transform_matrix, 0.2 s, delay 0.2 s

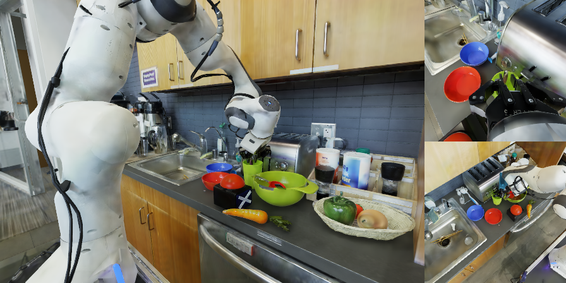R 653 30 119, 48 48 -73, 71 -70 0, 29. Camera -118 -438 382, 73 66 -19, 67 -74 -4
matrix: 0.518 0.710 0.478 0.653 0.521 -0.705 0.481 0.030 0.678 0.000 -0.735 0.119; gripper: 0.029

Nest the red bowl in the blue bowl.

matrix: 0.500 0.736 0.456 0.627 0.597 -0.674 0.434 0.040 0.628 0.055 -0.777 0.168; gripper: 0.028
